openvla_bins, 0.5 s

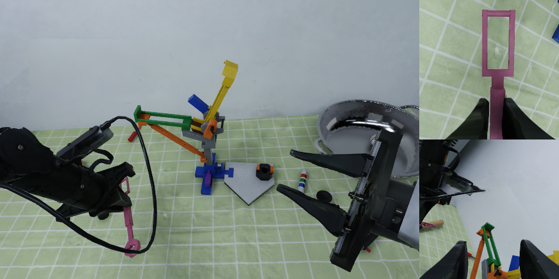R 96 37 287, -87 -33 38, 32 -94 -8, 33. L -162 115 481, 36 43 83, 82 -57 -6, 9. Camera 547, -7 -71 -70

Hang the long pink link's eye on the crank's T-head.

115 158 113 135 101 94 87 172 126 102 120 156 87 0
